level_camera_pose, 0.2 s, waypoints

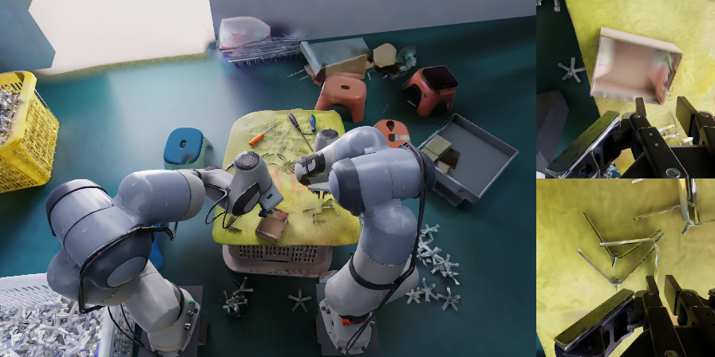R 224 1156 626, 6 98 -17, -99 8 11, 15. L 7 1031 509, 19 98 7, 15 -10 98, 36. Camera 1188, 0 85 52, 100 0 0
R556789407506598483401508511015 L502758377519598507515490598036

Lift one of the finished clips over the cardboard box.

R556790408505598483401507510015 L502758377518598507515490598036
